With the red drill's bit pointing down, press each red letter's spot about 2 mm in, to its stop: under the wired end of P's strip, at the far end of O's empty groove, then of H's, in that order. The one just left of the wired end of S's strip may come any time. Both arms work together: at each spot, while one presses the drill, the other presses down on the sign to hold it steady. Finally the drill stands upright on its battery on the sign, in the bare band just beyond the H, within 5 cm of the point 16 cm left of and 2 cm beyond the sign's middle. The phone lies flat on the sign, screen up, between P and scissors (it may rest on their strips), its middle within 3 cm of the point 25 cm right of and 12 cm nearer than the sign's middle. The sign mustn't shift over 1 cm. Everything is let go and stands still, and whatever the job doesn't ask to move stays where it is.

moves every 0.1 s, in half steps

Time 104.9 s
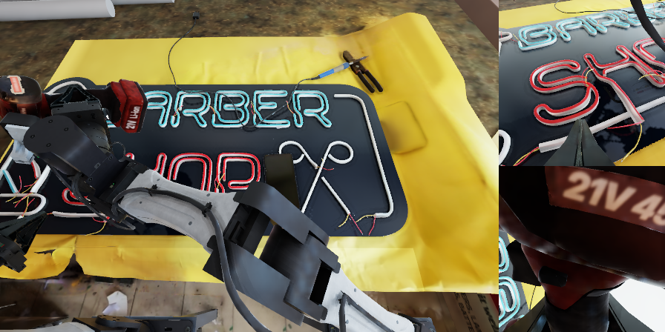C560 R415573337455498589528405512039 L388613291531536588594503465000

R527584543467502552490 L514504495500500490500
R526588539465500551490 L508506494498500489500
R522590536465500551490 L508508494498500489500
R521594534465498551490 L505508495498500491500
R521592534465498553490 L503506497497500493500
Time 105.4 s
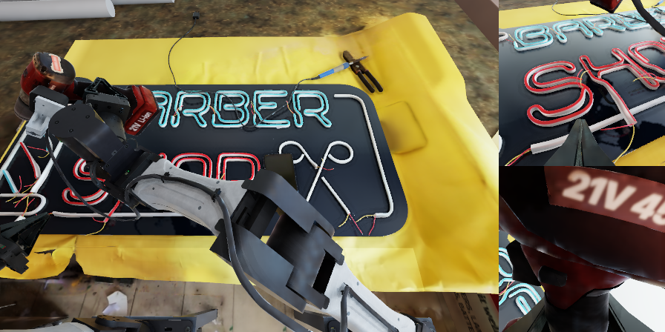C560 R421576345460500592559423526039 L390613291533534588593500464000

R521594534465498553490
R522596536463498553490
R522596536463498553490
R520600536463498553490 L496502501
R516608537464498547490
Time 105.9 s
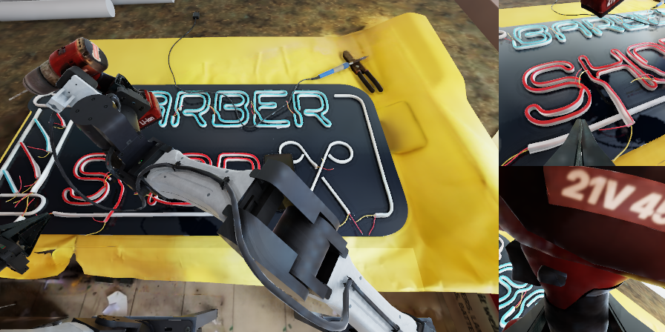C560 R427578352462502592580450534039 L390613291534534588593498464000

R509612533468500542490
R501614529471500534490
R496614524475500527490
R491616522480500522490
R488616524483500519490
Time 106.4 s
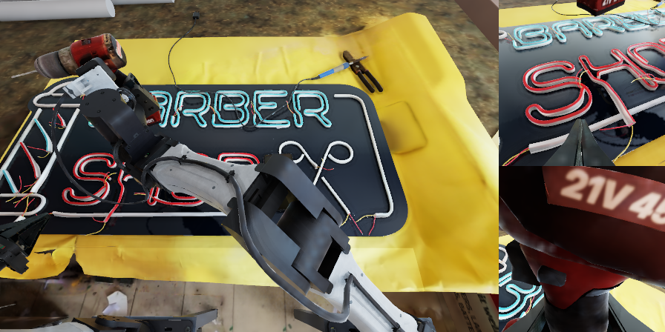C560 R429580355463504593587467536039 L389613291534534588593498464000

R486620525484502517490
R489624528484502515490
R492624527485502513490
R494620523486502509490
R495616521486502507490
